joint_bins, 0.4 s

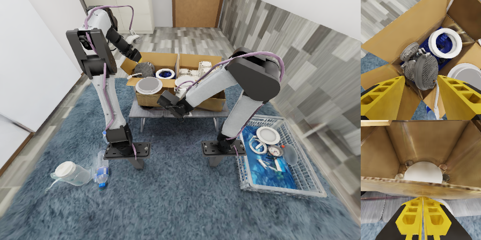R joints 63 88 36 -12 47 57, 238 -27 301, 78 -7 -62, -9 -100 1, 0. L joints 8 123 128 -79 29 51, 469 221 459, 32 -44 -84, -74 -67 8, 60. Camera -248 -3 799, 61 -3 -79, -3 -100 2

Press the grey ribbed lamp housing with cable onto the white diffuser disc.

128 128 128 129 127 128 0 128 128 129 127 127 127 163
